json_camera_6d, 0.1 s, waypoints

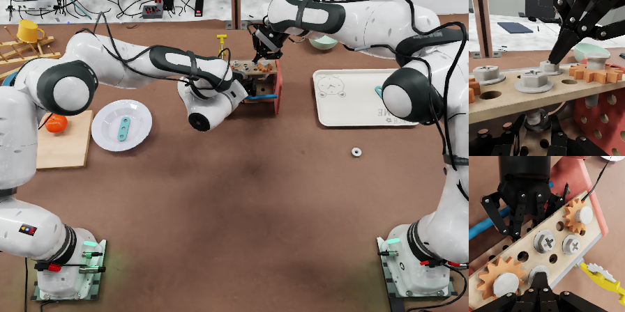R 80 -347 1155, -44 40 80, -75 -65 -8, 0. L 52 -279 1207, 45 -52 73, 89 30 -34, 32. Camera 1049, -2 -44 -90
{"right": {"position": [0.080, -0.347, 1.155], "rotation": [-0.489, 0.644, -0.588, -0.754, -0.651, -0.085], "gripper": 0.000}, "left": {"position": [0.052, -0.279, 1.207], "rotation": [0.043, -0.800, -0.598, 0.892, 0.300, -0.338], "gripper": 0.032}}

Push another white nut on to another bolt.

{"right": {"position": [0.082, -0.325, 1.175], "rotation": [-0.488, 0.625, -0.609, -0.754, -0.654, -0.066], "gripper": 0.000}, "left": {"position": [0.065, -0.282, 1.211], "rotation": [0.046, -0.810, -0.585, 0.881, 0.309, -0.358], "gripper": 0.000}}
